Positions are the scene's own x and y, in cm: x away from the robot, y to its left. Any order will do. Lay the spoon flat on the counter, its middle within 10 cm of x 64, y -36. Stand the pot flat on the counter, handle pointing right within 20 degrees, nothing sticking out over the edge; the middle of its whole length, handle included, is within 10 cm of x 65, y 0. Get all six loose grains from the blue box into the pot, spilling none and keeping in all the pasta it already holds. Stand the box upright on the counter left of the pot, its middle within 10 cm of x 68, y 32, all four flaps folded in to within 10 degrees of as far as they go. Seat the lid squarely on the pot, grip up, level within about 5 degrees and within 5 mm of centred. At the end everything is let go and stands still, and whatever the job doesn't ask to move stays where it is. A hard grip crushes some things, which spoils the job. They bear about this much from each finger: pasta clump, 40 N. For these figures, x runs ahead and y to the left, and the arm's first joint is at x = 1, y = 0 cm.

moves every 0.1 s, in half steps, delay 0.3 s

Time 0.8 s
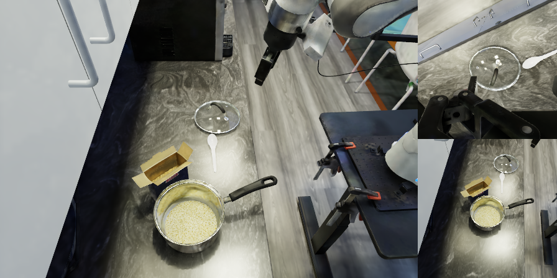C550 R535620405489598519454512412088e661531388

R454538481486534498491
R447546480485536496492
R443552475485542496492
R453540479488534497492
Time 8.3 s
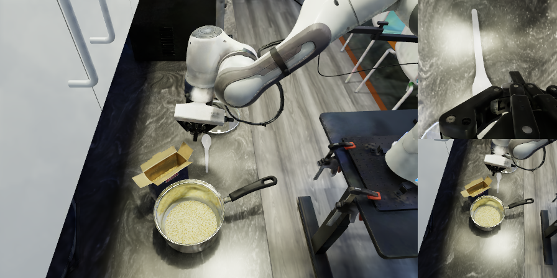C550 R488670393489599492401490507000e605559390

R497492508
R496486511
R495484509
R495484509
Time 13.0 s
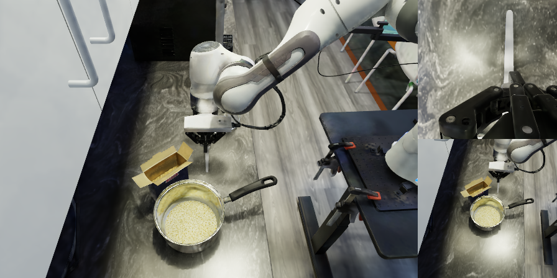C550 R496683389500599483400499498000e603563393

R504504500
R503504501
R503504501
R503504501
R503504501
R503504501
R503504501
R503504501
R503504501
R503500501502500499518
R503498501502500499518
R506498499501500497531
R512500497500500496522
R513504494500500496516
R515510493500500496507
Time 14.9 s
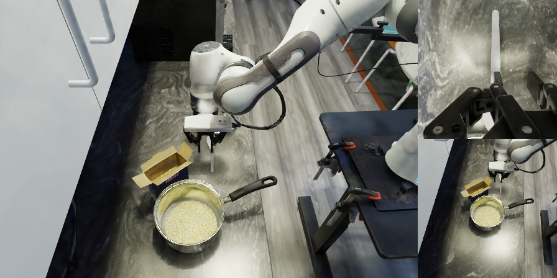C550 R496683389499599483400499498036e603563393

R512522492
R512520492
R512520492500500496493
R512520492500500496493
R510520493500500496492
R508520494
R507520492501500497472
R506520493501500497474
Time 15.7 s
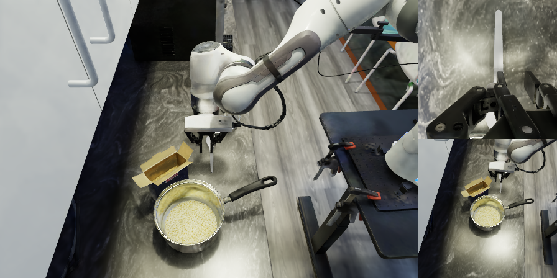C550 R497683389500599483400500498029e603563393

R506520493501500497477
R504520494501500497486
R504520494501500497495
R503520497
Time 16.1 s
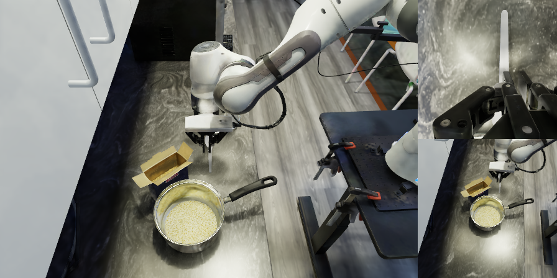C550 R497683389501599483400500498010e603563393

R503520497
R503520497
R503520497
R503520497
R503520497
R503520497
R503520497
R503520497
R503520497
R503520497
R503520497
R503520497
R503520497
R503520497
R503502497
R503486497
R503474497
R503464497
R506462495501500497518
R509462496500500500518
R507462497500500500535
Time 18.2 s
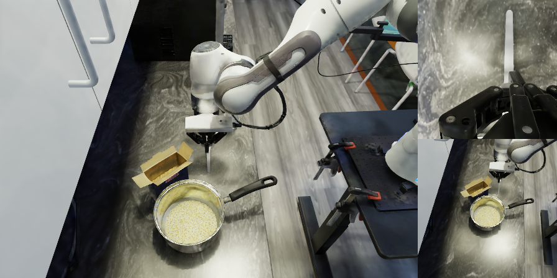C550 R498683389501599483400500498000e603562393

R507466497500500500527
R507468497500500500518
R506470495500500500510
R506470495
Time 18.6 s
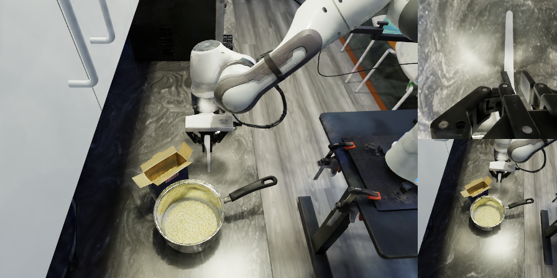C550 R498682389501599483400501498024e603562393

R505472496
R505480496
R504490498
hold
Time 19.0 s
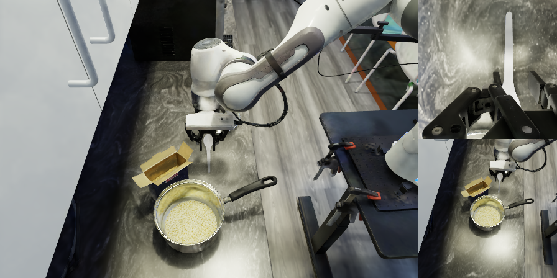C550 R498680389501599483400500497038e604561393

R500504500
R499506498
R497504499
R496502500
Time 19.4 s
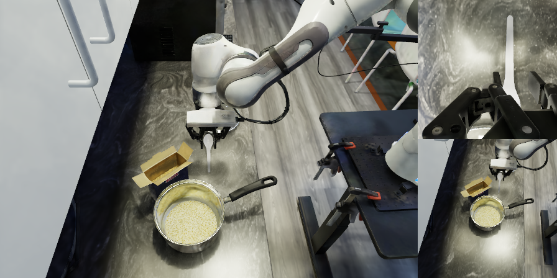C550 R499677389501599483400500497038e605559393

R496502500
R496502500
R496502500
R496502500
R496502500
R496502500
R496502500
R496502500
R494502501
R494502501
R494502501
R494502501
R494502501
R496502500
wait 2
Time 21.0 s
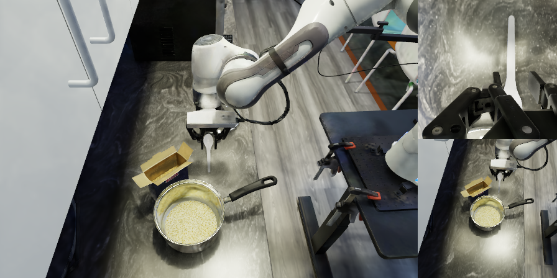C550 R499678389501599483400501498038e605559393

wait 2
R502512499502500499500
R503522497504498500500
R503530497
R503528497504498500500
R504524500
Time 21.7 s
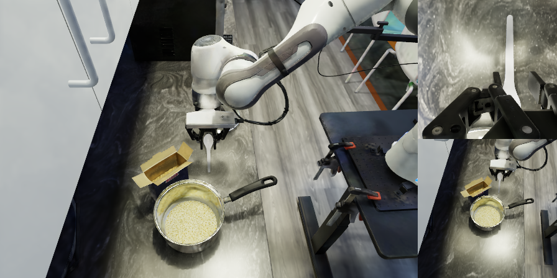C550 R499679389501599484400501497038e605560393

R505520502
R504516505
R504514505
R504512505
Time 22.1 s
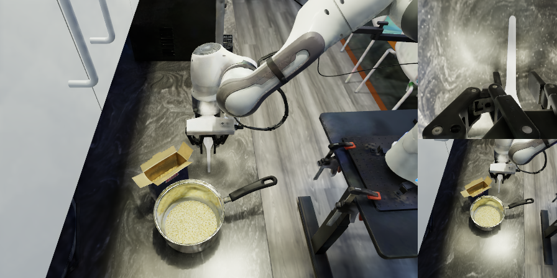C550 R498683388501599485400501496038e603562392

R504510505
R504508505
R504506505
R504506505
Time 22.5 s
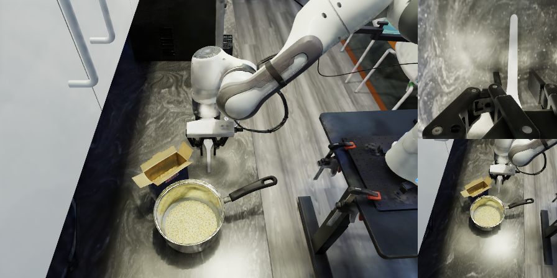C550 R498685388501599485400501496038e603563392

R504506505502500499492
R504504505502500499492
R506504504502500499490
R509506505
R509506505501500497471
R511506504501500497474
